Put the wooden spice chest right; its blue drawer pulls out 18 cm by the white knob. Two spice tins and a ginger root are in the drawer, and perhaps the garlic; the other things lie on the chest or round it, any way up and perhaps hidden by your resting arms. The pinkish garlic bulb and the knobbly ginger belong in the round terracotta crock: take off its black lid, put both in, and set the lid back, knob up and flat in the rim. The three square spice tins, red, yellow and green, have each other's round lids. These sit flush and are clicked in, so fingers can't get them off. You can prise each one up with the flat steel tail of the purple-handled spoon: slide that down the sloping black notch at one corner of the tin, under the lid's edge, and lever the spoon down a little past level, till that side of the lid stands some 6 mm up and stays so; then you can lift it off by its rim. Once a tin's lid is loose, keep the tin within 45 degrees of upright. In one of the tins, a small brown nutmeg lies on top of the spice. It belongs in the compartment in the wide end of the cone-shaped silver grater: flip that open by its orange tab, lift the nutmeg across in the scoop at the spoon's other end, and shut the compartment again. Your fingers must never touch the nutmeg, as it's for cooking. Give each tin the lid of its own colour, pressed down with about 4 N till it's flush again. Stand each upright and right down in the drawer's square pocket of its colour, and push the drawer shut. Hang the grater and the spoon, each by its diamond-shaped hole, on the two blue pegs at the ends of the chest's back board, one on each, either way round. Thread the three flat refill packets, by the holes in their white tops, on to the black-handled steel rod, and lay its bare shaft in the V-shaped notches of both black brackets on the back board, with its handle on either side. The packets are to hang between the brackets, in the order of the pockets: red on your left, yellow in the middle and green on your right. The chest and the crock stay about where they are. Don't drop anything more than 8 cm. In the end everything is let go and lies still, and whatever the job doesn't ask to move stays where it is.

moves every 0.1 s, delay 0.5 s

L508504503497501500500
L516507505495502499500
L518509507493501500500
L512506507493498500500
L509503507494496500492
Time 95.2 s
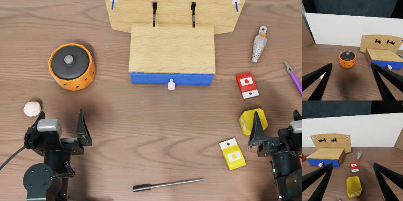C569 R568680311497509600600502503091 L442679313497510599600493504091

L509497507496495500492
L511492509497495499495
L511489510497495499500
L519493513494496499490
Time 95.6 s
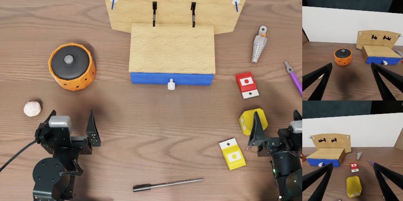C569 R568680311497509600600502503091 L449684314503519598600494498091

L527497516491496499491
L540503521486497499487
L548505526484497499490
L555505529483496498486
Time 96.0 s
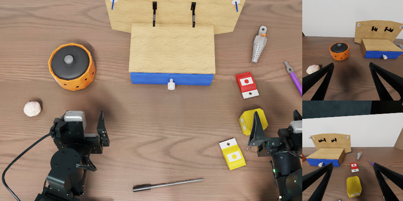C569 R568680311497509600600502503091 L454690316502530595600496499083

L558506529483496497490
L561506530483496495484
L564506531483497494488
L567509531482498494495
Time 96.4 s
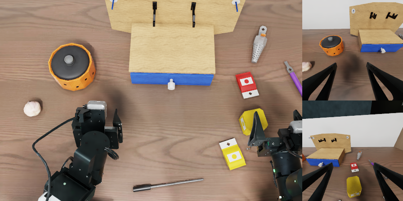C569 R568680311497509600600502503091 L465695319502547588600501497068

L570511529481499494500
L564512531483499493500
L556511533485499492500
L536512529492499492500
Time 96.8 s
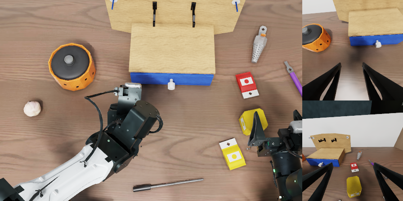C569 R568680311497509600600502503091 L482703326497569572600507497048

L521514526497499493500
L509509517499499495500
L505502514500498497500
L506495511501499497500
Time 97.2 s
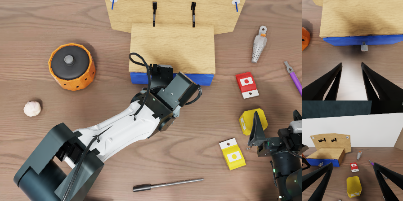C569 R568680311497509600600502503091 L503710336495586552600507497045

L507493511502499497500
L506495510502499497500
L505495510502499497500
L504497508
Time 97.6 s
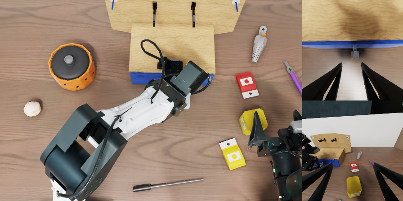C569 R568680311497509600600502503091 L506716339498588547600504497045

L502498506
L501500503
hold
hold
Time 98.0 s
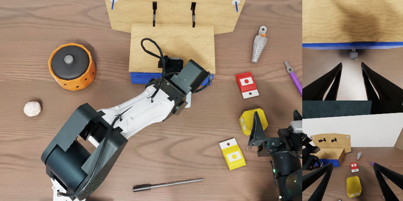C569 R568680311497509600600502503091 L507715340499588548600503497045

hold
hold
L501504503
L501508505
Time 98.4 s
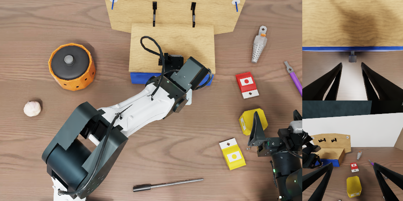C569 R568680311497509600600502503091 L508714342500587549600501498045

L501508504
L500507503
L501505504
L501504505
L500506505
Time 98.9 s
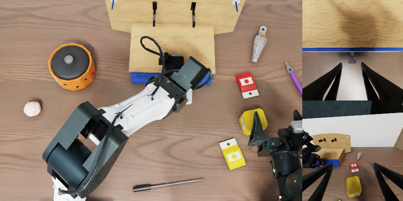C569 R568680311497509600600502503091 L509715343500587550600501498045

L500506505
L500506504
L500504502
hold
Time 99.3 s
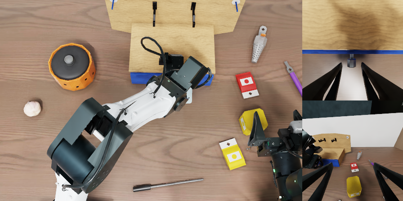C569 R568680311497509600600502503091 L509718344500587549600501499045

hold
hold
L500500501500502501460
L500500500500502501460
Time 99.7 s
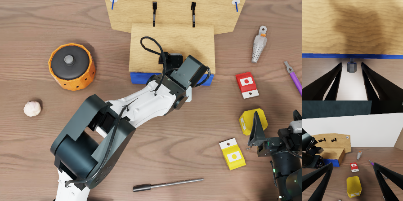C569 R568680311497509600600502503091 L508720345500587549600500500045

L500500500500501501478
L500500500500501501480
L500500500500501501480
L500500500500501501480
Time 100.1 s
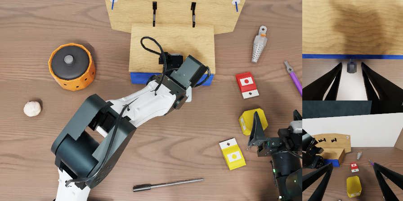C569 R568680311497509600600502503091 L509720346500587549600501499033

hold
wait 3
L501499496500501501490
L502498491500502501490
L502498481
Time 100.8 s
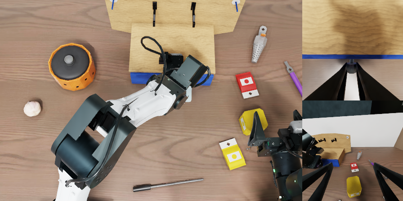C569 R568680311497509600600502503091 L509720346500587549600501498020

L501498472
L499499461
L498499452
L498499449
L497499449
L496500449499501501490
L494501448498501502490
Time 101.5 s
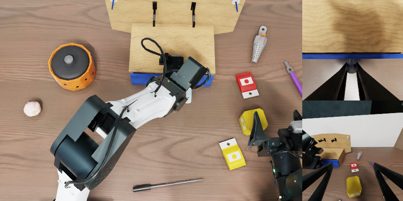C569 R568680311497509600600502503091 L509720343500587550600501497020

L494501449
L495500450
L495500450
L495500453
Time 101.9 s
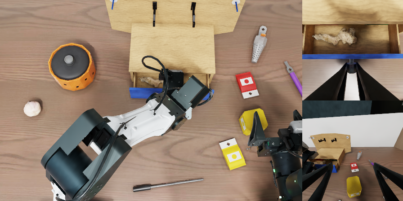C569 R568680311497509600600502503091 L508720332500587550600501497020

L495500462
L496500467
L496500470
L497500471500500500490
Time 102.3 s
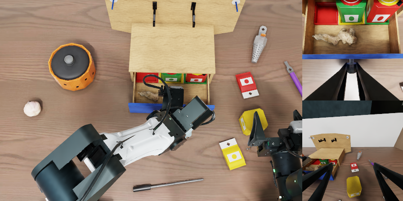C569 R568680311497509600600502503091 L508720319500587549600502497020

L497500473
L497500475
L498500477
L498500478
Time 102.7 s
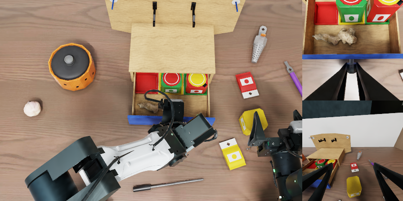C569 R568680311497509600600502503091 L507720311500587549600502497020

L499500478500500499490
L498500479
L498500481
L498500484
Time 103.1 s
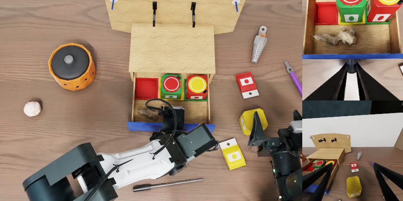C569 R568680311497509600600502503091 L507720307499587549600503497020

L498500486
L498500487
L498500487
L498500490
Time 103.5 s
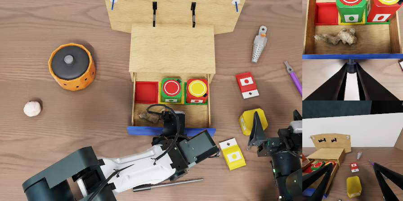C569 R568680311497509600600502503091 L507720304498587550600503497020

L498500494
L498500497
hold
hold
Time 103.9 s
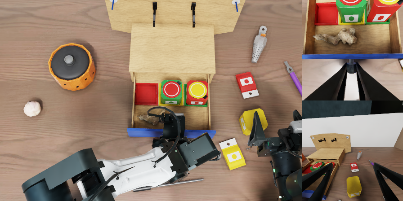C569 R568680311497509600600502503091 L507720302498587550600503497020

L499500500499499499525
L499500500499499499525
L499500501500499500520
L498501502
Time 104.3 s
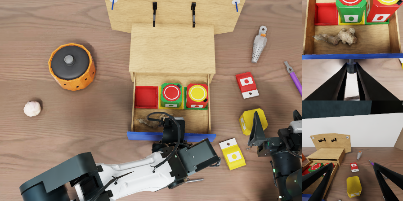C569 R568680311497509600600502503091 L507720301499587550600503497020

L497501503
L497501503
L498501503
L498501502
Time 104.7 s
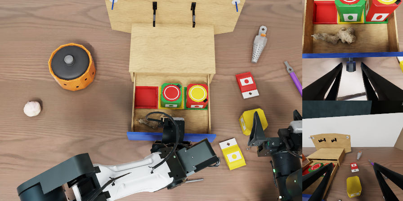C569 R568680311497509600600502503091 L507719300501587549600501496044

L498501502
L499501502
L499501502
hold
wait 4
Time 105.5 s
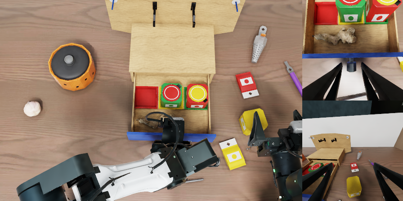C569 R568680311497509600600502503091 L507719300500587549600502497044

hold
L506495503500500498500
L511491505501500496500
L512482503501500496500
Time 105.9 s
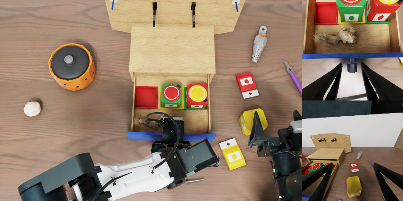C569 R568680311497509600600502503091 L507720300499587549600503497044

L511472501501500496500
L507464502501499496500
L506456505502499493500
L497454516501498492500
L486457524500498493500
L470465536497498494500
L463470540496501495500
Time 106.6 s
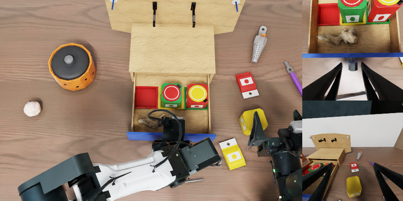C569 R568680311497509600600502503091 L506716300496588548600506497044

L457479542493503497510
L457486542492506498510
L457487543492507497505
L458485543493508496500
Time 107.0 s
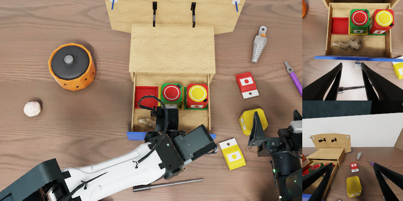C569 R568680311497509600600502503091 L499705307495588547600503504044

L459484543493509496500
L459486544493509496500
L459487545494509496500
L458486546495508496500
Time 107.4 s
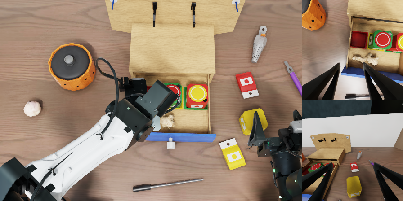C569 R568680311497509600600502503091 L480702321492592539599504512054

L457486546496507496500
L457485547497507495500
L456485547497506495500
L455485547497506496500
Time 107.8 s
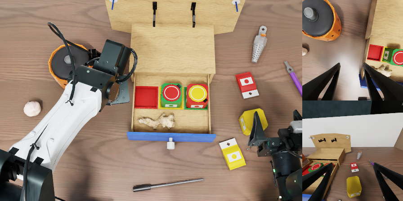C569 R568680311497509600600502503091 L464699334492595531599504513054

L466488541499506496500
L476491534501507497500
L492501520501506496500
L500510512502505496500
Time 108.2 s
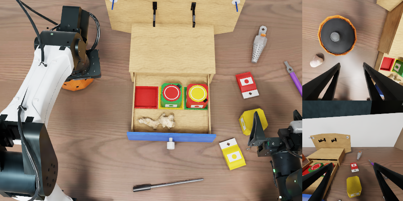C569 R568680311497509600600502503091 L444696350492597521599505514054

L503509506502504496500
L503506503501503496500
L503505499500503496500
L503505500500503496500
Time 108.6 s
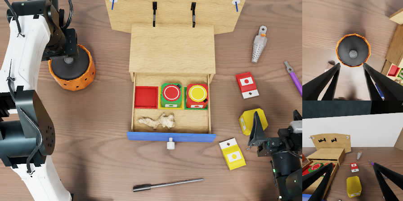C569 R568680311497509600600502503091 L433695360493598517599505513054

L503505499500503496500
L503504500500502496500
L502503499500502497500
L502502500
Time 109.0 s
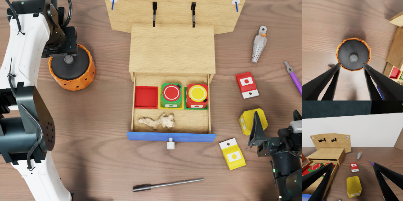C569 R568680311497509600600502503091 L433696361493598519599505511054

hold
hold
hold
hold
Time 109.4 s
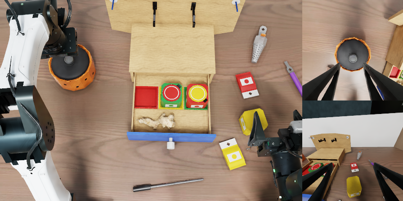C569 R568680311497509600600502503091 L434697361496598519599502510054

hold
L499506499
L499513497499499500500
L500510496
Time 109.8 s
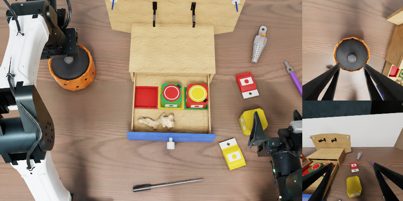C569 R568680311497509600600502503091 L434697361497598519600501509054

L500509497
L499510500500498500500
L499509499
L499508499
L499509499499497500500
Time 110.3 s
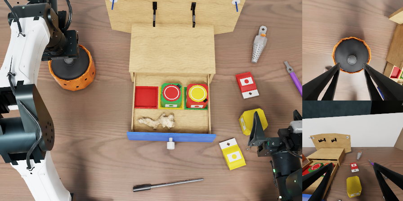C569 R568680311497509600600502503091 L434701361497598518600501509054

L499511499499497500500
L499509499499497500500
L499509500499497500500
L499509501500496500500
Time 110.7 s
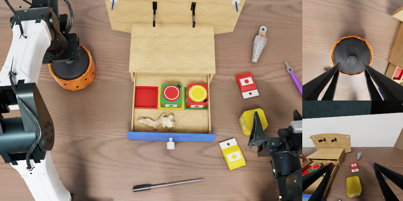C569 R568680311497509600600502503091 L434703361497598519600501509054

L499508501500496500500
L499507499499496500500
L499504500499497501500
L499503500
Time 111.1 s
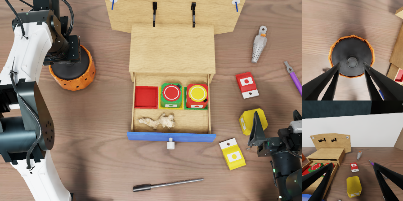C569 R568680311497509600600502503091 L434705361497598519600501509054

L499502500
L499502500
hold
L499501500500499501460
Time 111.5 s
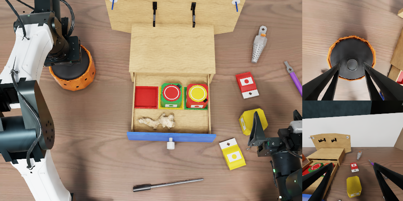C569 R568680311497509600600502503091 L434707361497598519599501510054

L499500500500499501460
L500500500500500500467
L501503499499500500475
L501501499500500500475
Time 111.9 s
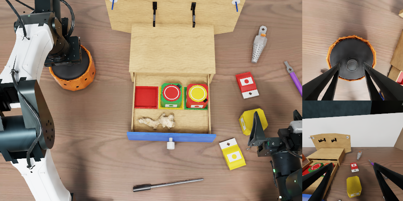C569 R568680311497509600600502503091 L434707361497598519599501512054

L501501499500500500475
hold
hold
hold
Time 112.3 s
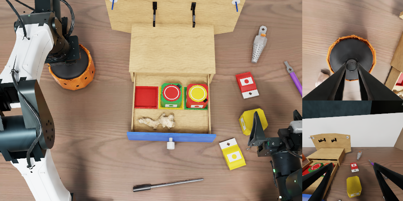C569 R568680311497509600600502503091 L434707361496598519599501513025

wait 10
L500496499
L501490500502500500490
L501480503505500501490
L500470505507500501490
L504468502506501501490
L508466499506502501490
L515463496507504501490
L521462493507505501490
L533468483506508500490
L543475473505510500490
L549481467504511500490
L551482467505512500490
